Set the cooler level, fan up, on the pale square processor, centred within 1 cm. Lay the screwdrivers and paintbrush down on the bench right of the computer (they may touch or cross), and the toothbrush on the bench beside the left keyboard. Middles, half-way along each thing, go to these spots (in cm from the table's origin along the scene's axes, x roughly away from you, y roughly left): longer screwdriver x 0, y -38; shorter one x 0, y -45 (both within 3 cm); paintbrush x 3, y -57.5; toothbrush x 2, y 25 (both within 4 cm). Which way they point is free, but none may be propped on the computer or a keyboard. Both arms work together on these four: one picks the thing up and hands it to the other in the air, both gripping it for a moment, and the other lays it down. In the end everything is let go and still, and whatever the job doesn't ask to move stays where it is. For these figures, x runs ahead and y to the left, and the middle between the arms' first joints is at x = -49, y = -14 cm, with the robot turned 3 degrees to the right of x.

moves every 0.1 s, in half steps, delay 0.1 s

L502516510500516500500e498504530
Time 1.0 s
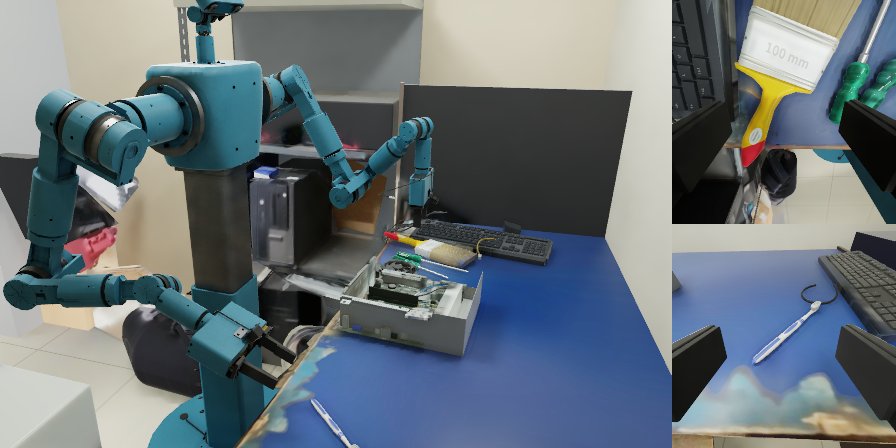C520 R477650451587539469466501406072e339630496 L567646643501600503466503406072e517621669

L499550532498548501500e490510597
L483574553499568503500e483508642
L473562550500554506500e483500619
L484528527501520504500e492498554
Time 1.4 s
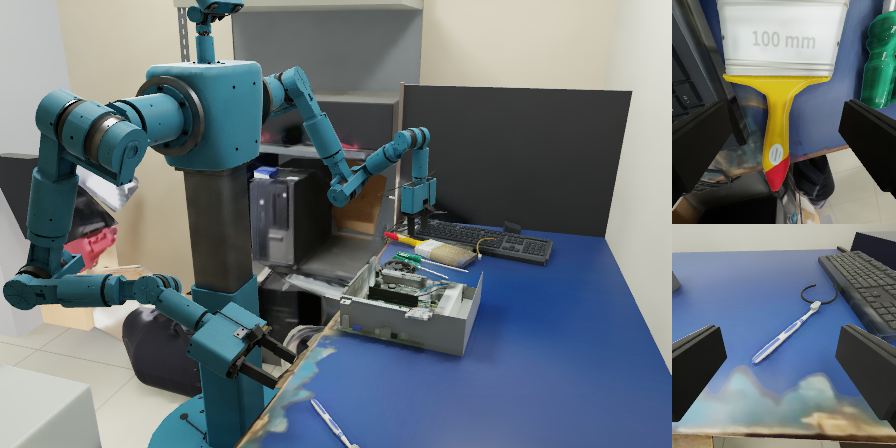C520 R477650451587539469466501406072e338630496 L566657648500600500435500424072e516622685

L497504510
L499500503
hold
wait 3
L498512501500500500480
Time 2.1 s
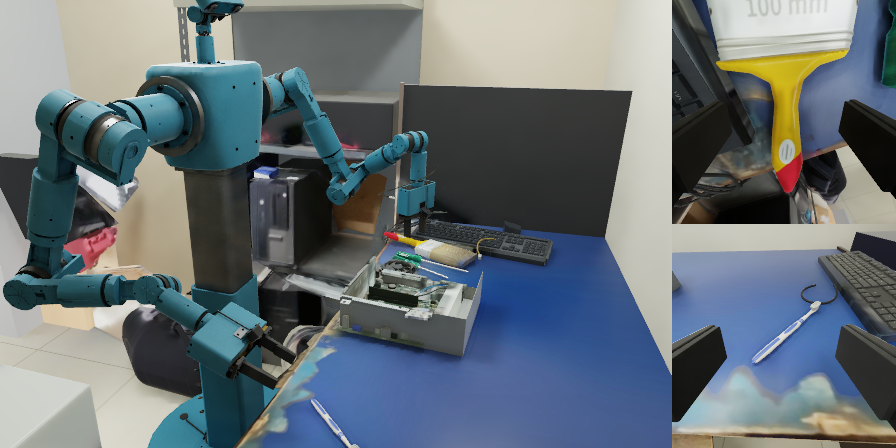C520 R477650451587539469466501406072e338630496 L565659650499600501431500428072e515622691

L496524501500500500480
L496520501500500500491
L498520501
L498526501
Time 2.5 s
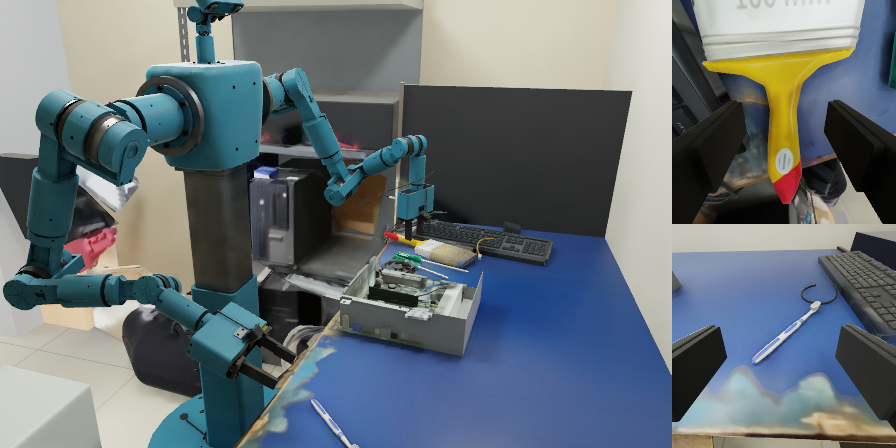C520 R477650451587539469466501406072e338630496 L564662650500600500431500428052e513623691

L498528501
L498528501
L498522501
L498510501503502501460
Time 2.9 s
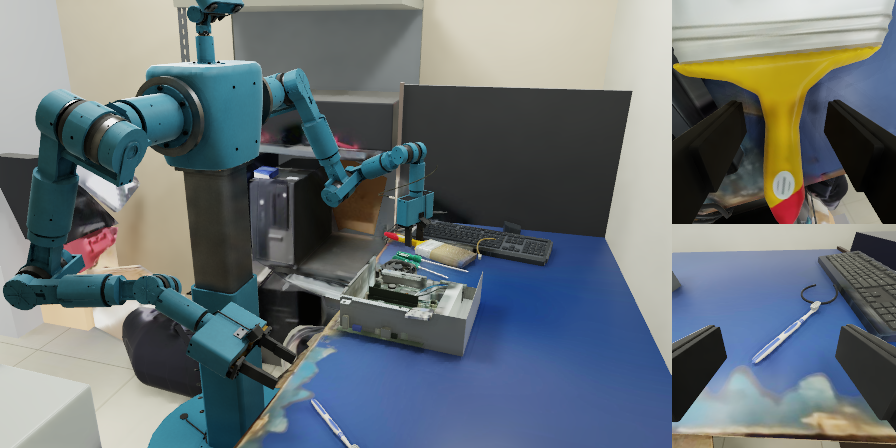C520 R477650451587539469466501406072e338630496 L564668650500600500431500428052e511625692

L498502501501500502460
L500500500500500500460
L500500500500500500474
L500500500500500500474
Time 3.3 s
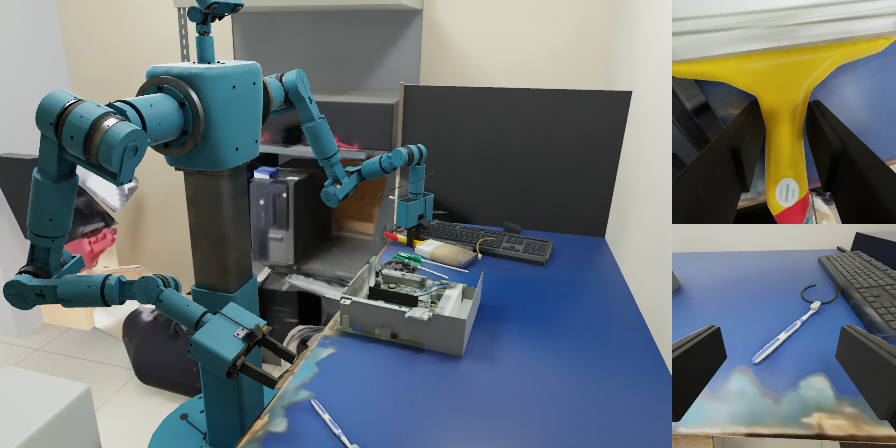C520 R477650451587539469466501406072e338630496 L564669650499600501430500428028e511624692

L500500500500500500474
L500454500
L500410500
L501396480485496505490
L499398462471492515490
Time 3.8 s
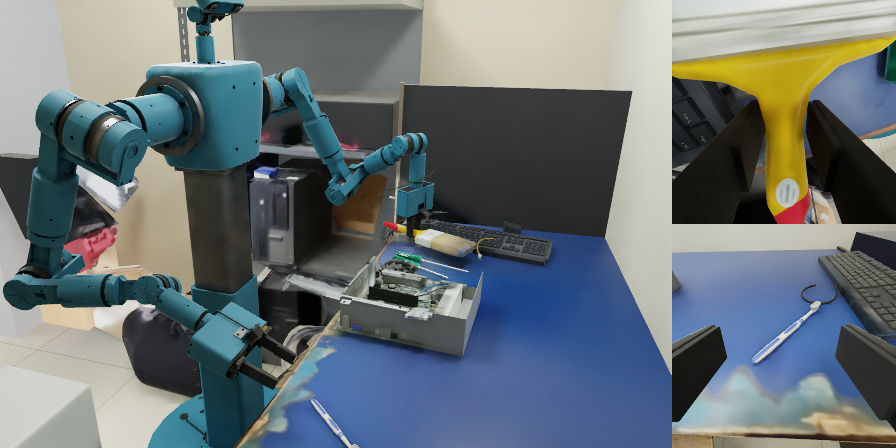C520 R477650451587539469466501406072e338630496 L563660651499600501430500428028e514622691

L499398456468490518490e540470445
L499396456468490518490e540466447
L501440472480494509490
L504484492
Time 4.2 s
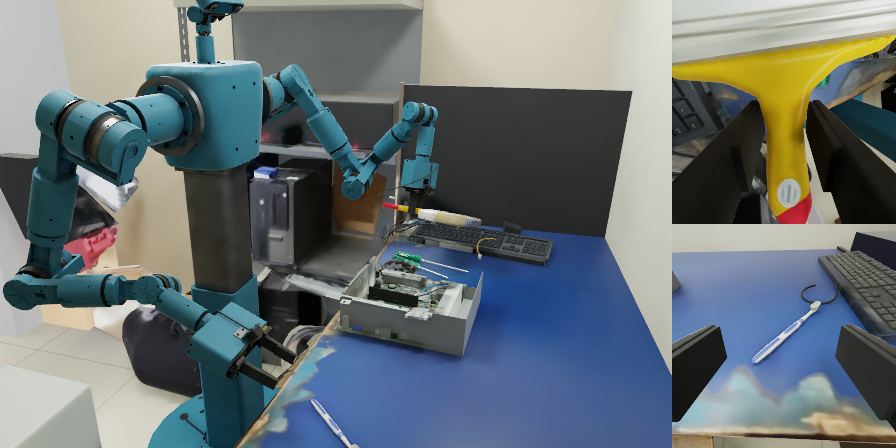C520 R477650451587539469466501406072e338630496 L563637642486597478437474427028e523616682

hold
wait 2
L498502490498502501490e501500497
L499506462491504503490e501500491
L496512425481508507490e500502481
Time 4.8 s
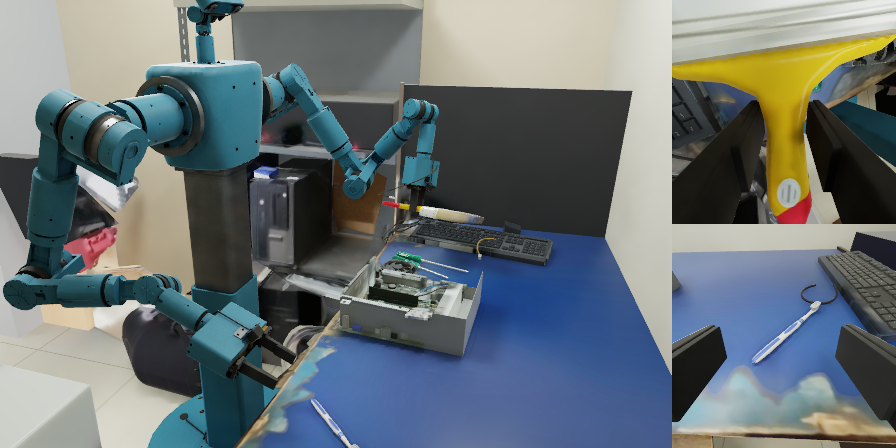C520 R477650451587539469466501406072e338630496 L563636639486596475437471428028e524615680

L488514390472512510490e499504473
L479512359465512515490e496506465
L471506336460510519490e495506457
L463496320455508523490e496506453
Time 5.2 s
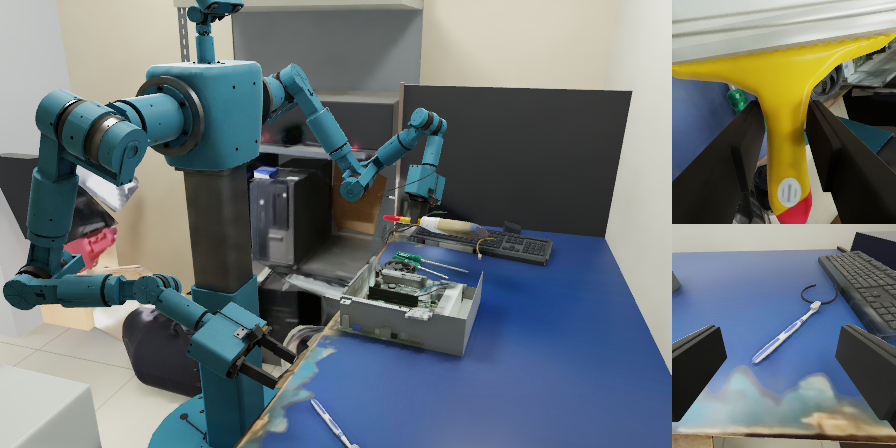C520 R477650451587539469466501406072e338630496 L561639618477588458435454439027e523616676

L457484309452504526490e494504449
L452474309451500530490e491504446
L454464314453496534490e490502444
L462456324456490537490e490500444
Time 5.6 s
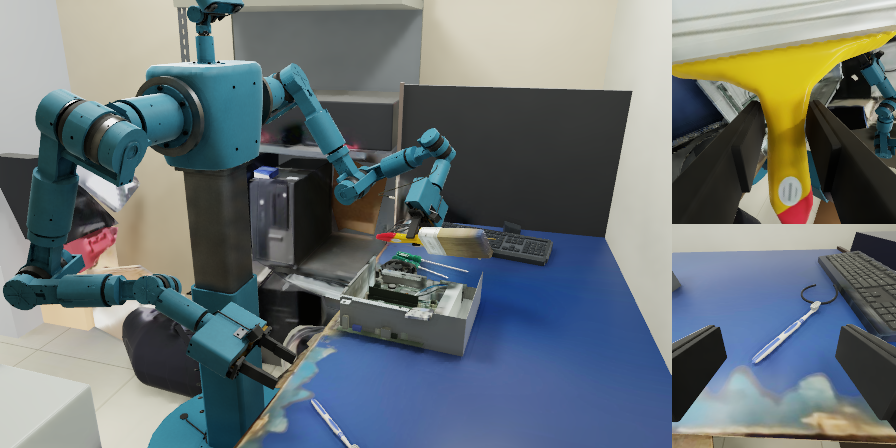C520 R477650451587539469466501406072e338630496 L551635572459557429449421466027e521617664

L471454336460486538490e489500445
L481460352467482538490e487498447
L491466369474480535490e489498451
L499474390480480533490e489496457
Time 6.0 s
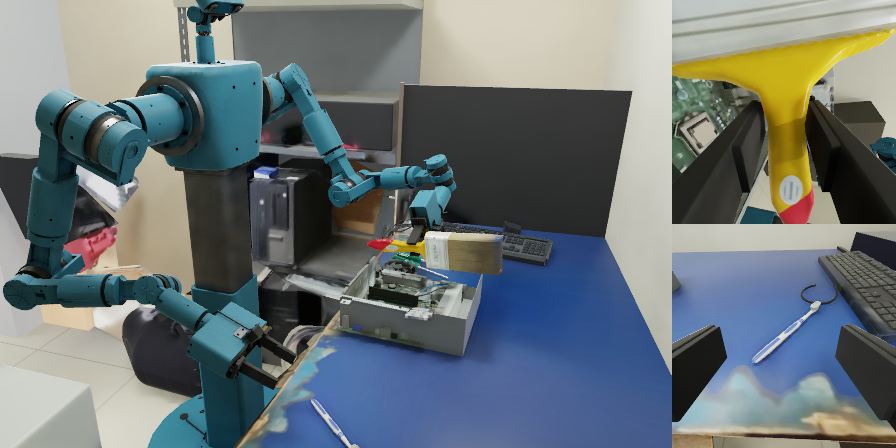C520 R477650451587539469466501406072e338630496 L547626542458526413473405485027e519617653

L503484409485482529490e488496462
L506492430489484523490e491496469
L505496449493488517490e493498479
L503500473497492510490e496500489
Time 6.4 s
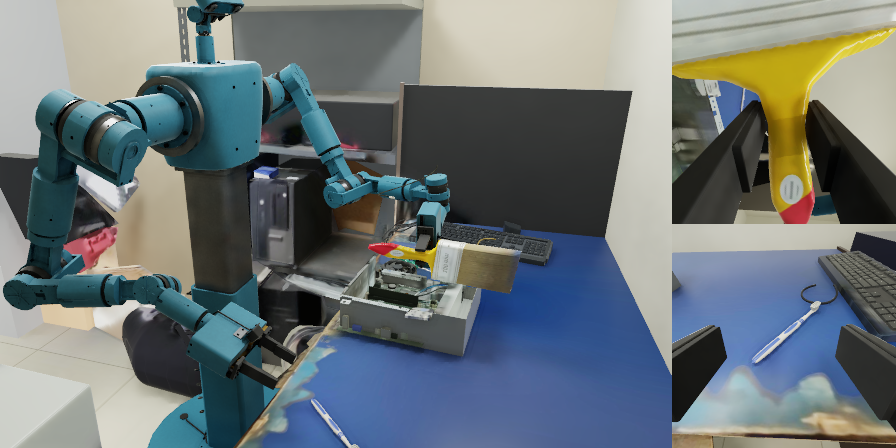C520 R477650451587539469466501406072e338630496 L548623521468506405498400495027e517616645

L503500490e499500496
hold
hold
hold
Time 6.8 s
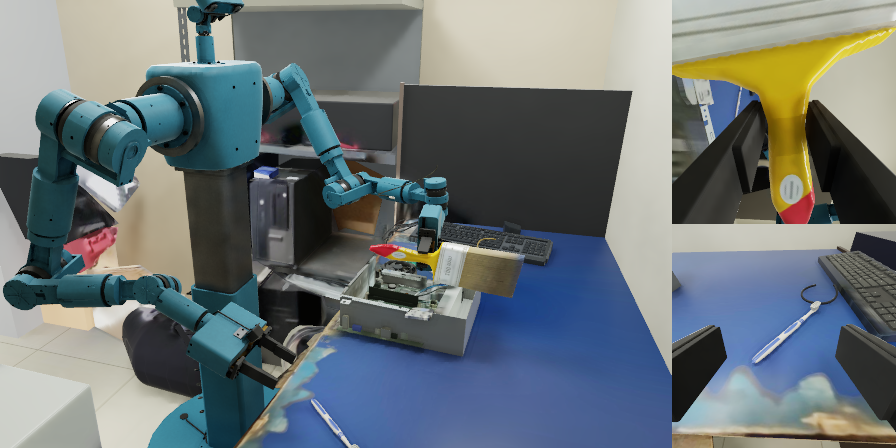C520 R477650451587539469466501406072e339630496 L549623518471504405500400496027e517616644

hold
R507496502501500497500e503502497
R524488508504496492500e510506488
R545476518505492483500e518512474
R565464527506488476500e529516462
R579456537509482473500e540520452
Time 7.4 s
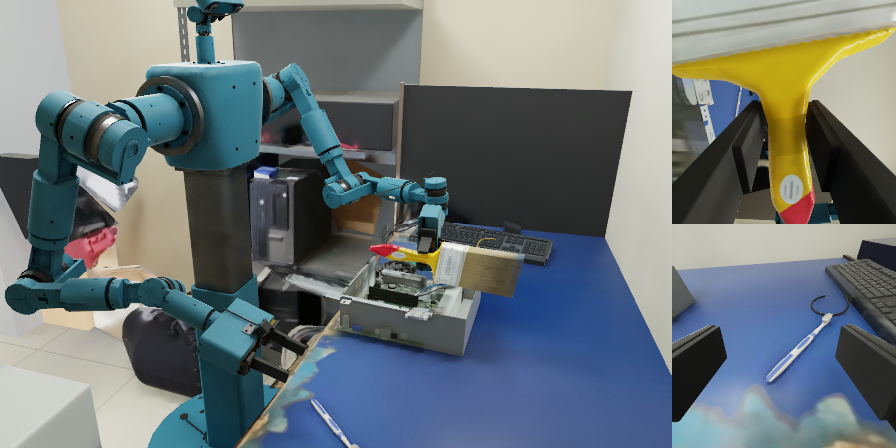C520 R482647453590533473469506405072e341631494 L549623518471504405500400496027e517616644

R589446547514478469500e548522440
R591440557518472466500e554520432
R586438567518466468500e560516425
R577440572520464472500e565512421
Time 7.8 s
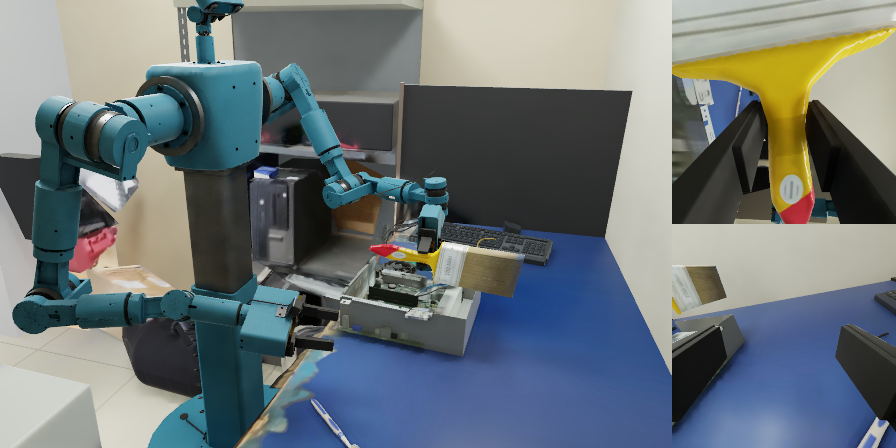C520 R502634465599510495492524403072e352636480 L549623518471504405500400496027e517616644

R567444574520460474500e568506418
R554454574520454480500e571498415
R542462568521452486500e572492412
R528474560517452494500e570486417
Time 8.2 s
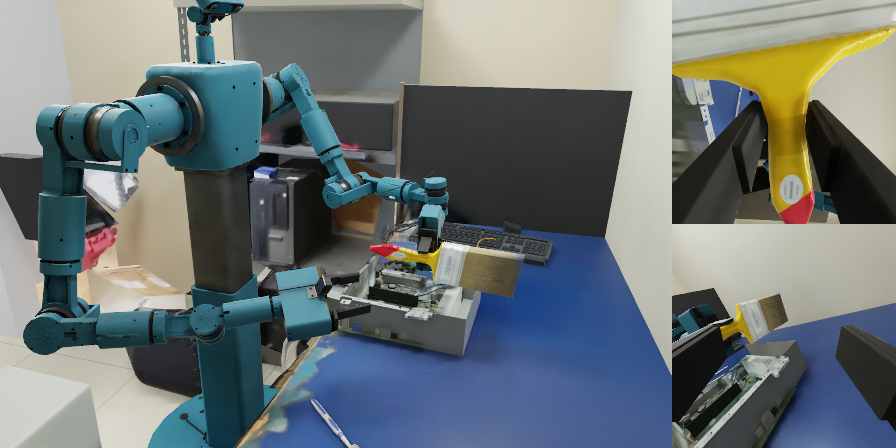C520 R514624480597493522523538411072e365637465 L549623518471504405500400496027e517616644

R516484550515452501500e565480421
R507492536513454506500e562474424
R499498522512458510500e556470431
R493504511509464514500e548468438
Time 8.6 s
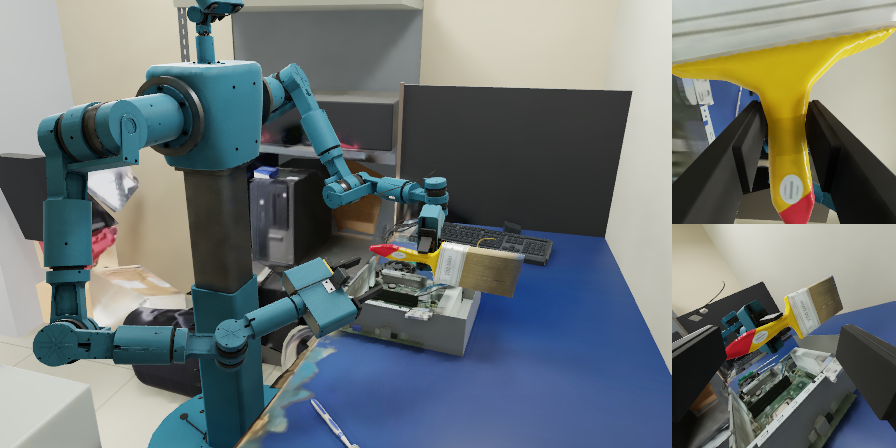C520 R517620492581487557555551434072e380632447 L549623518471504405500400496027e517616644

R490506502505468515500e540470447
R490508495504474516500e535472455
R490508491503480514500e526476465
R491506493502486510500e518482474
